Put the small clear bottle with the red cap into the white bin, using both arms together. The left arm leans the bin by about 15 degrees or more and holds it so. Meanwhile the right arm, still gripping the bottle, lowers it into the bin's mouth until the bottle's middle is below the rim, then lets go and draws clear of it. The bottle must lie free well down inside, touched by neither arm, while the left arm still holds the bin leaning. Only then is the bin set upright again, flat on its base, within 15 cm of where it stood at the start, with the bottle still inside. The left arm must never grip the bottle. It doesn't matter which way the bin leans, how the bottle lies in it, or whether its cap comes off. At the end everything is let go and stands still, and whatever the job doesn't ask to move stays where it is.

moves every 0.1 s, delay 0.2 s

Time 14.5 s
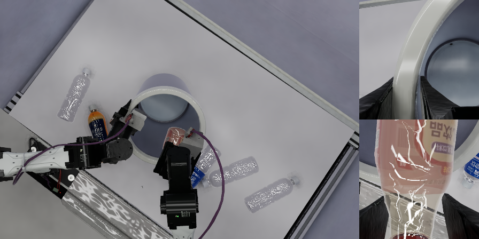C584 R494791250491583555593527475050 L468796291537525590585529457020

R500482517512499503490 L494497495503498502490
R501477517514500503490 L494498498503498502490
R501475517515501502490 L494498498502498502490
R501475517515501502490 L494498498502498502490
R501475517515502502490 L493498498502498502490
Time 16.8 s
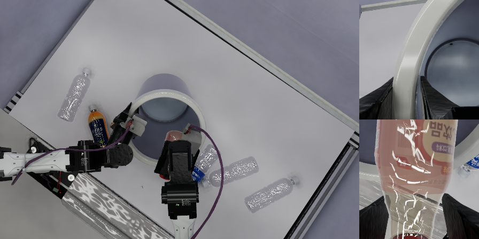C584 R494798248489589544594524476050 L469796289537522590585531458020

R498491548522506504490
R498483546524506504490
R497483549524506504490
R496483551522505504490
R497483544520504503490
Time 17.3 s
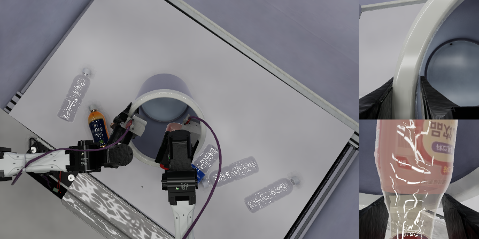C584 R494808256489589545594525475050 L469796289537522590585531458020

R497490542517504503490
R497501541513504503490
R497503537511504503490
R498500533511504502490
R498492527512503502490
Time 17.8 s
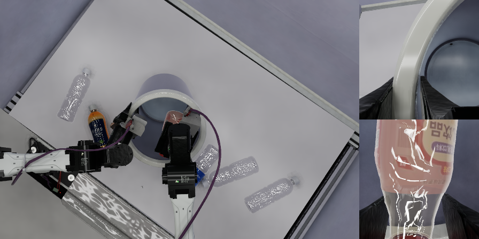C584 R493811265488585552593528476050 L469796289537522590585531458020

R498484522512503502490
R498480520512503502529
R498479518512503502529
R498479518512503502527
R498480518512503502500
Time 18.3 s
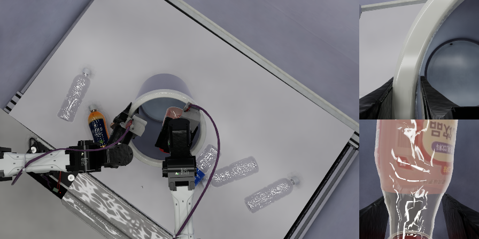C584 R493815268488585552593528475062 L469796289537522590585531458020

R499480517511503502500
R499481516511503502500
R498481515510503502500
R499475512512503502500
R499468509514503502500
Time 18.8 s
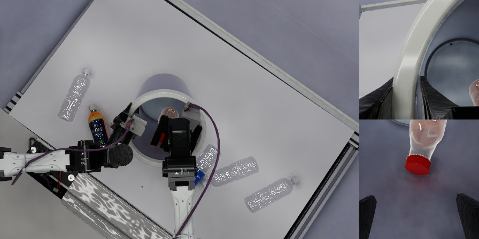C584 R493814268488584553593528476077 L469796289537522590585531458020

R501451500519502502500
R502432491524502501500
R503413484529502501500
R502419490528502501500
R504421489527501501500
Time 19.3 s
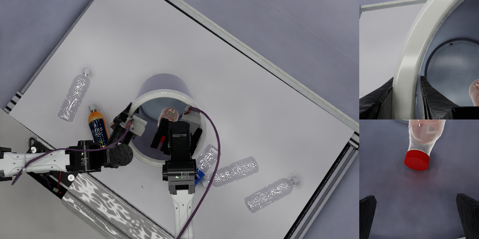C584 R493811265488582555593529477077 L469796289537522590585531458020

R505433491524501500500
R505435490523501500500
R504439491522501500500
R505441492521501500500
R504450497518501500500
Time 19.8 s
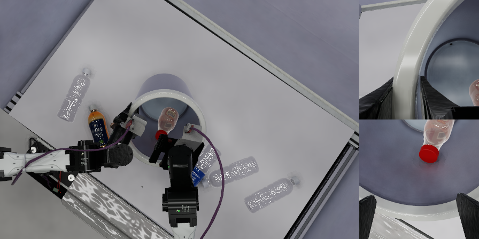C584 R493793258488572569593533483077 L469796289537522590585531458020

R504458502516501501500
R504464504514502501500
R504466504514502501500
R504466504514502501500
R503466504513502501500
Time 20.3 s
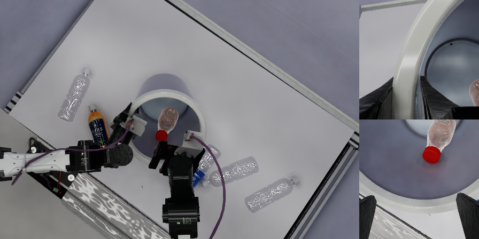C584 R493788256487568572593533485077 L469796289537522590585531458020

R503466504513502501500
R503466504513502501500
R503466504514502501500
R503465504514502501500
R503468504513502501500
R503469504512502501500
R503470504512502501500
R503470504512502501500
R503473504511502501500
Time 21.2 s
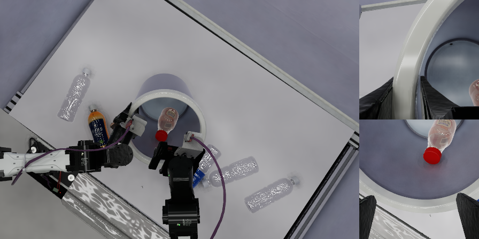C584 R493787256487567573593533486077 L469796289537522590585531458020

R503473504511502501500
R503473504511502501500
R503474504511501501500
R502479503509501501500
R501487502505501501500
R500495503
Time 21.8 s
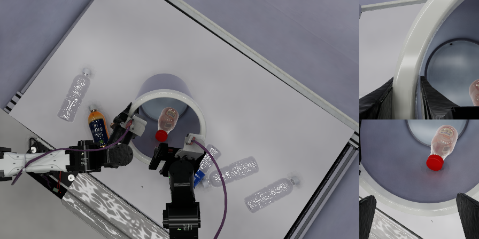C584 R494782256488561578593534488077 L469796289537522590585531458020

R500500504
R500503504
R500504504
R500504504
R500504504
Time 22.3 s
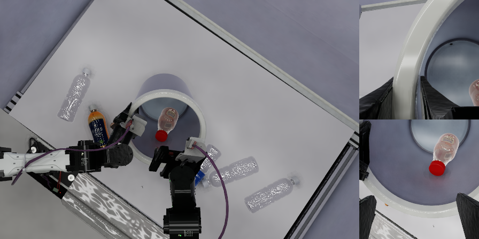C584 R494778256488558581593535489077 L469796289537522590585531458020

R500504504
R500505504
R499504503
R499505503
R499505503
R499505503 L498500507497500500490
R499505503 L497501515495500500490
R499505503 L494504527490500500490
R499505503 L492507538486500500490
R499505503 L490508545483500500490
R499505503 L492507532487500501490
R499505503 L494510530486501500490
R499505503 L496512529485503500490
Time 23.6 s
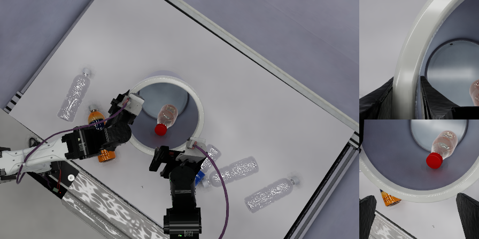C584 R495778256488558581593535489077 L466797301535533588587524456020

R499505503 L495516536483503499490
R499505502 L495520539481503499490
R499504502 L495522538481503499490
R499504502 L498519528485504500490
R499503501 L498519524486504500490
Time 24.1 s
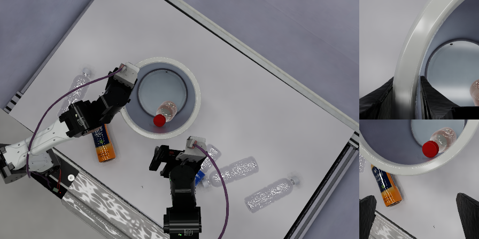C584 R495778257488558581593535488077 L464802315535548580588513454020

R499503501 L498518520487504499490
R499503501 L499516516489503500490
R499502501 L500514511491503500490
R499503501 L501509504494503501490
R499502501 L502506500496503501490
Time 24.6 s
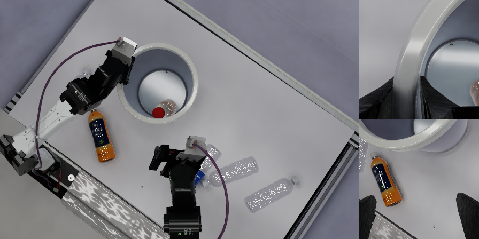C584 R495779257488558580593535488077 L462808326536560572588503453020

R499502500 L502505498497503501540
R499502500 L501504497498503501540
R499502500 L501504497498503501539
R499502500 L501500498499502500507
R499502500 L502498499
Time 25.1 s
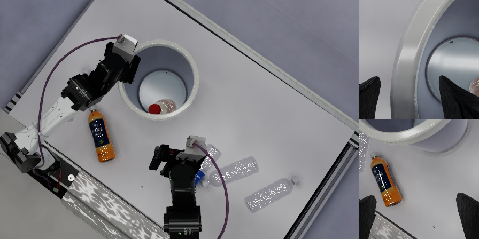C584 R495779257488558580593535488077 L462811327536562569588503452057

R499502500 L502498500
R500502500 L502497500
R499502500 L502497500
L502489499502502498513
R500502500 L501482497503502497513
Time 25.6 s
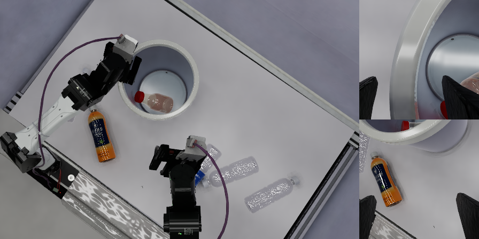C584 R495779257488558580593535488077 L462811327535563569588503452061

L498465492506502496509
R500502500 L495448486509502494500
R499502500 L490433479512501492500
R500502500 L485423473514501490500
L482425470514500490500
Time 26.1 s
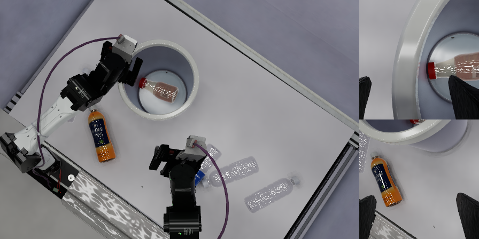C584 R495779257488558580593535488077 L461809326535563569588504452074

R499502500 L480433471513500491500
L483451478510499494500
R500502500 L486466483507499496500
R500502500 L491478491505499497500
L494483495503499497500
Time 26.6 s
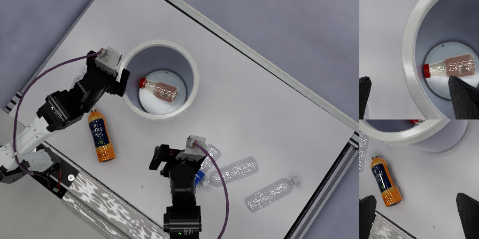C584 R495779257488558580593535488077 L457788316541551576587502451074

R499502500 L495483496503499497500
R499502500 L496483496503500496500
R500502500 L497482497504500496500
L498482497504500495500
L498482497504500495500
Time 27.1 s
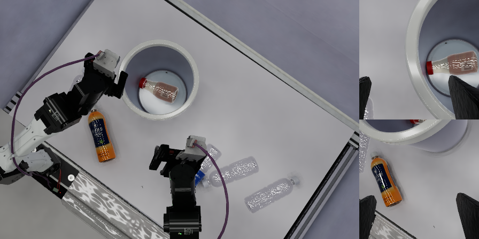C584 R495779257488558580593535488077 L455788315540551576588504452074

L498482497504500495500
L498482497504500495500
L498482497504500495500
L498482497504500495500
L499485499503500496500
L501489500502500497500
L503493502
L503496502
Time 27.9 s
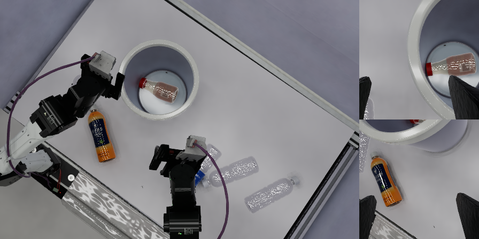C584 R495779257488559580593535488077 L454785314541548577588503452074

L503498502
L503498502
L503498502
L503498502
L503498502
L503498502
L503498502
L503498502
L503498502
L503500502
L502501501
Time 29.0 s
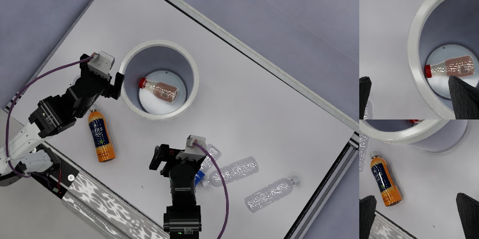C584 R495779257488559580593535488077 L454783314541547578588502452074

L502503501
L502503501
L502503501
L502503501
L502503501
L502503501
L502504501
L501503501
L501502500
hold
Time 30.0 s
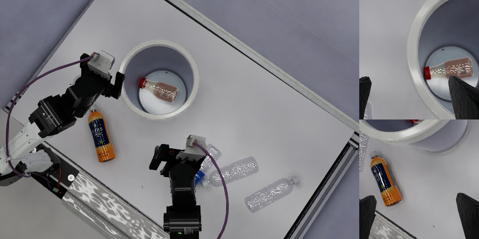C584 R495779257488559580593535488077 L455783314542547578588502452074

hold
hold
hold
hold
hold
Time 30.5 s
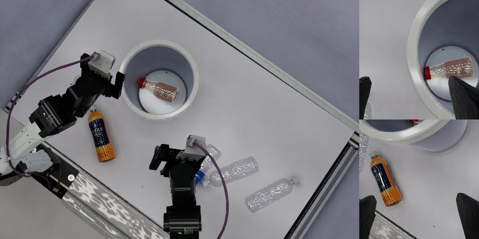C584 R495779257488559580593535488077 L455783314542547578588502452074

done
